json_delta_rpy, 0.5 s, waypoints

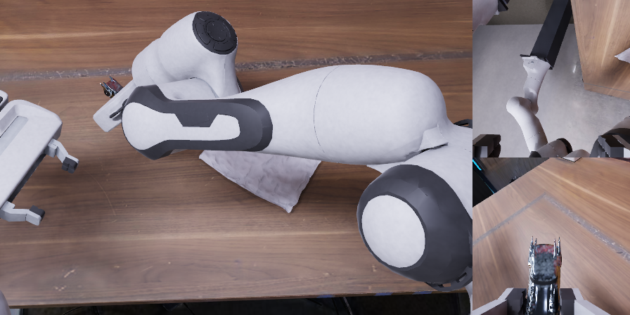R 617 205 143, 14 56 -82, 78 -57 -25, 26. L 385 270 310, -42 -87 -25, 89 -33 -31, 78. Camera 81 42 1048, 42 -2 -91, -5 -100 0

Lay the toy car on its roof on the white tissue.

{"right": {"position": {"x": -38.0, "y": -47.5, "z": 86.0}, "rotation": {"roll": 13.5, "pitch": 6.7, "yaw": -0.1}, "grip": 0.27}, "left": {"position": {"x": 42.3, "y": -9.3, "z": -3.8}, "rotation": {"roll": -4.6, "pitch": 13.1, "yaw": 10.3}}}
